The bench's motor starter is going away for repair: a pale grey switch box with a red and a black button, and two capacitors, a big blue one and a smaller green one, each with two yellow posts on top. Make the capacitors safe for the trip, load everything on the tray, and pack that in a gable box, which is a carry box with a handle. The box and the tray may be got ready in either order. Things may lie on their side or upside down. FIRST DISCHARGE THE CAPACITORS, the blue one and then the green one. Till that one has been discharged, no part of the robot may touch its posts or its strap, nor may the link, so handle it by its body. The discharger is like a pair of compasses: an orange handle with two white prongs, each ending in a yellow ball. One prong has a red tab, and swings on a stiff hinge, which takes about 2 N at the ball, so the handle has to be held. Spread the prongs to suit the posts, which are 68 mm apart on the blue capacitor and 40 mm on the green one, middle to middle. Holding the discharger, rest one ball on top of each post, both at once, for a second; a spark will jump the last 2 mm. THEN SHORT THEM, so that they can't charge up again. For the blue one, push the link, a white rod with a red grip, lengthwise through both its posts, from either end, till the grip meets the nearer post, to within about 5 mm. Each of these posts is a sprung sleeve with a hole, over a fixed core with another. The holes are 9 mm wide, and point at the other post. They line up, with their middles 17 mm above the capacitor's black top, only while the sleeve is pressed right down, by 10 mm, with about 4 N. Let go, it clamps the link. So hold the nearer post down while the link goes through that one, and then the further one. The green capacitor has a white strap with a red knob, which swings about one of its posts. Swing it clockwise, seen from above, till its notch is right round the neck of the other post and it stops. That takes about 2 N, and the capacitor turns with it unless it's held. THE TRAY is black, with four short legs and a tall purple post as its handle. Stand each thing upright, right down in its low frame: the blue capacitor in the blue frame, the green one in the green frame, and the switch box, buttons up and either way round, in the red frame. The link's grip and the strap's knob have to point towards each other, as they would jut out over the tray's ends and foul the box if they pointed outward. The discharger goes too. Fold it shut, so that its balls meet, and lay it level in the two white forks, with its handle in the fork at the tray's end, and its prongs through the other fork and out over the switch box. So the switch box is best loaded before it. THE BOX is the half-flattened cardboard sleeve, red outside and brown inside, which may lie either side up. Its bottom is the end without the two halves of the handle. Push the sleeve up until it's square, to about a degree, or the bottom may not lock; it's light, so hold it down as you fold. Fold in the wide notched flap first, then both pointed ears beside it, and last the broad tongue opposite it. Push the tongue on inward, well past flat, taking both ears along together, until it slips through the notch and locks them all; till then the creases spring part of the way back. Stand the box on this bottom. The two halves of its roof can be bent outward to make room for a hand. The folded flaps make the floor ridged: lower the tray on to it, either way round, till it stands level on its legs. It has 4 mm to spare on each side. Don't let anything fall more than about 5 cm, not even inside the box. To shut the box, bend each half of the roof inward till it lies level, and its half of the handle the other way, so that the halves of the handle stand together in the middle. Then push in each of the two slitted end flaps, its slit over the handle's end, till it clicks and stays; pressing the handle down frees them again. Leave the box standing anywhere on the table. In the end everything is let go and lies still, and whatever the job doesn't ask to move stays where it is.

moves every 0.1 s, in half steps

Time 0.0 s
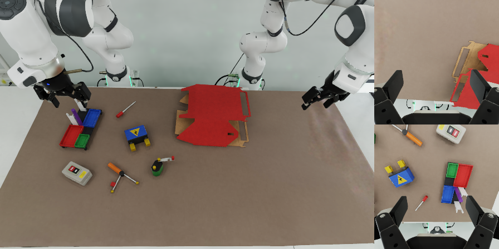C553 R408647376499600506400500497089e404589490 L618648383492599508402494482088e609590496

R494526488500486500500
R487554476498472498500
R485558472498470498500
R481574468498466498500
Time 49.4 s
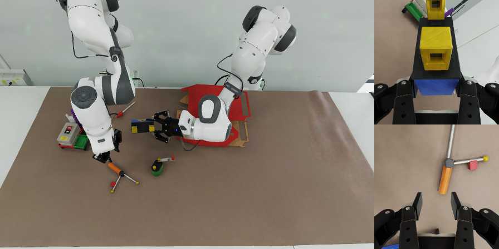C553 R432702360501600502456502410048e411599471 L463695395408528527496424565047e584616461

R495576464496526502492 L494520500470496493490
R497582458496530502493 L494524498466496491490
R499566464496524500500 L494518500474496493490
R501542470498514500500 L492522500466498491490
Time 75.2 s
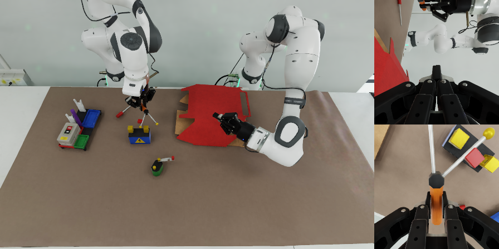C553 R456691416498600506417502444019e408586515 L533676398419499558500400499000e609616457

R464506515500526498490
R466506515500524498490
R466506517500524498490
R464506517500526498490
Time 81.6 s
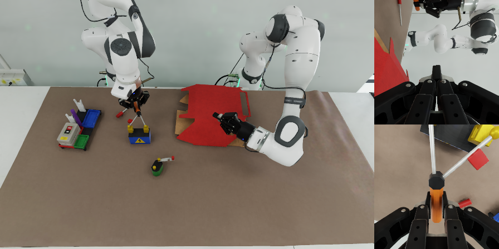C553 R449697419501600507408503460019e408586518 L533676398419500558500400499000e609615457

R498458502
R494466504
R492476508
R490480510
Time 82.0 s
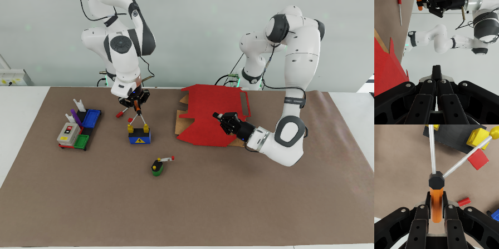C553 R450694418501600507408504460019e407586518 L533676398419500558500400499000e609615457

R490482510
R492482510
R492482508
R492482508
R492482508
R492482508
R492482508
R492482508
R492486508
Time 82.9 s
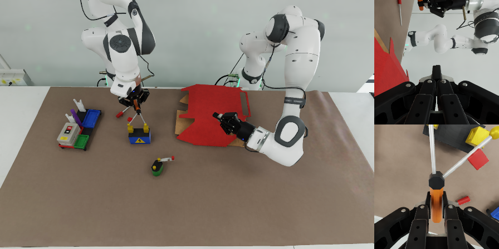C553 R449693418501600508408504460019e407586518 L533676398419500558500400499000e609615457

R494490506
R494494506
R496498506
R496498506
R496498504
R494498504
R494498504
R494498504
R496498504
R496498504
R496498504
R496498504
R496506506508498508490
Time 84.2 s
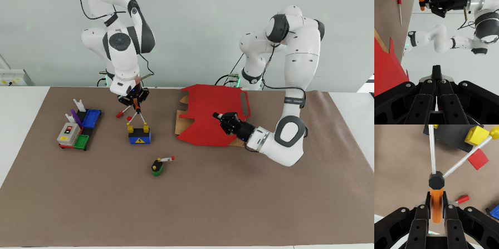C553 R449692419501600508408504460019e407586519 L533676398419500558500400499000e609615457

R496514508518498514490
R496514502516498514490
R502520490512498510490
R504524482508500508490
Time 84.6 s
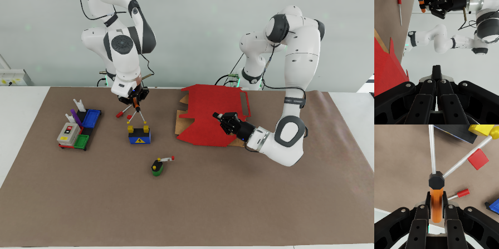C553 R448692421497599514409503459019e407586517 L533676398419500558500400499000e609615457

R504528484506502508490
R504528486504502506490
R504526486502502506490
R504526486
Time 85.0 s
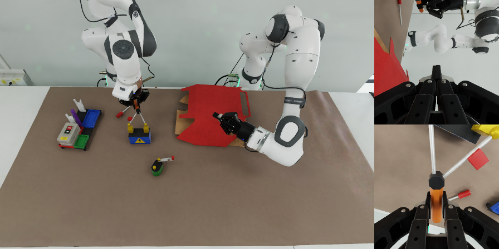C553 R448695421496599516409503459019e408586514 L533676398419500558500400499000e609615457

R504522484
R504520484
R504518482
R504516482
R504516482
R504516482
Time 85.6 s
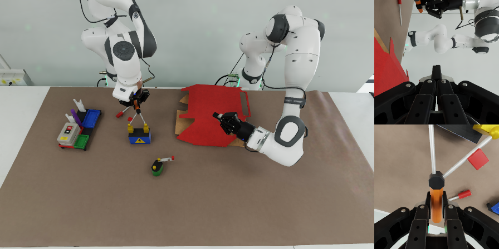C553 R448695421496598517409503459019e408586513 L533676398419500558500400499000e609615457

R504516482
R504514484
R504512488
R502510494
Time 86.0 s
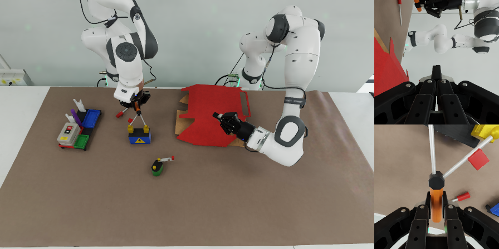C553 R449696420494599516409501459019e409586512 L533676398419500558500400499000e609615457

R500508496
R498508498
R498506498
R498506498
R498508498
R498508498
R498506498
R498506498
R498506498
R498506498
R498506498
R498506500
R496506500
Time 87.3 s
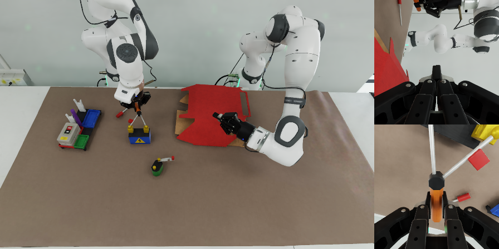C553 R449697419494599516409501459019e409586511 L533676398419500558500400499000e609615457

R496504500
R496504498
R498502498
R498502498
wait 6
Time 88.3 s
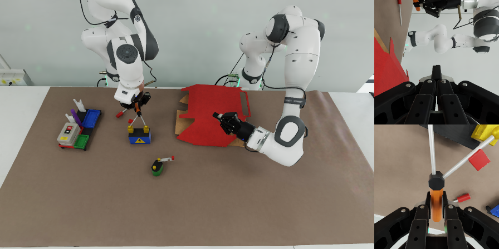C553 R449697419494599516409501459019e409586511 L533676398419500558500400499000e609615457

R498480500
R500460500500496500490
R512452496500482500490
R524446495500470498490
R536452493500456496490
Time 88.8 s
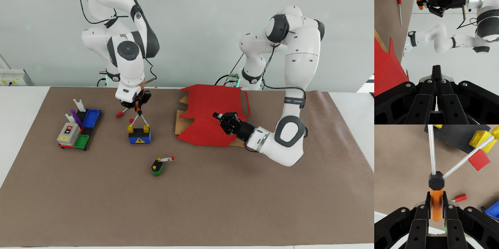C553 R450693417493599514412501453019e409586511 L533676398419500558500400499000e609615457

R544460493500448496490
R548468491500444496490
R550472489500442496490
R550472487500442496490
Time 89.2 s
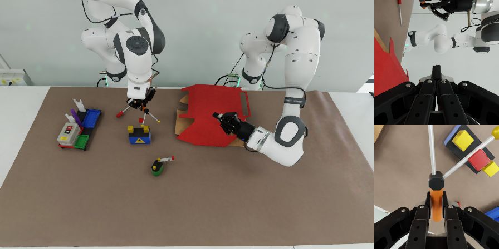C553 R457689415492599511427501432019e410586509 L533676398419500558500400499000e609615457

R550472487500442496490
R550472485500442496490
R550472485500440496490
R550472485500440498490
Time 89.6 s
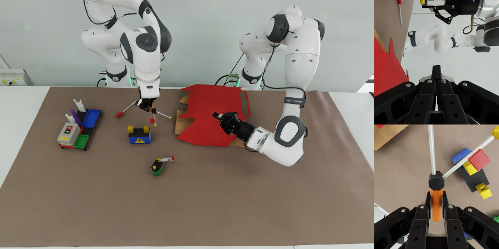C553 R464687412491599507449501414019e411587506 L533676398419500558500400499000e609615457

R550472485500440498490
R552472485500442498490
R552470485500442500490
R550470485500442500490
